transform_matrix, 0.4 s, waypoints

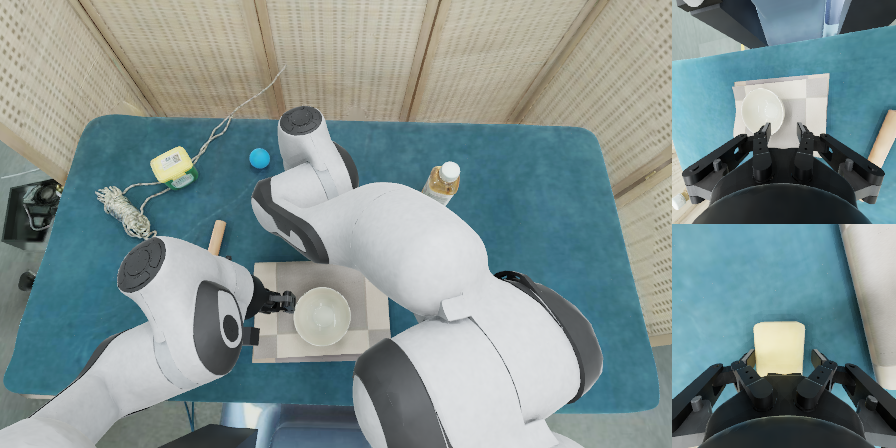R 611 72 31, -3 -1 -100, -96 29 3, 85. L 351 101 138, 2 -34 -94, -8 94 -34, 42. Camera 256 -20 862, 36 3 -93, 10 -99 0
right matrix: -0.288 -0.957 -0.028 0.611 -0.957 0.289 -0.006 0.072 0.013 0.025 -1.000 0.031; gripper: 0.085
left matrix: -0.997 -0.080 0.024 0.351 -0.083 0.937 -0.338 0.101 0.004 -0.339 -0.941 0.138; gripper: 0.042

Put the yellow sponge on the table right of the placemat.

right matrix: -0.296 -0.955 -0.004 0.620 -0.955 0.296 0.002 0.074 -0.001 0.004 -1.000 0.024; gripper: 0.066
left matrix: -0.996 -0.081 0.024 0.351 -0.084 0.937 -0.338 0.101 0.004 -0.339 -0.941 0.138
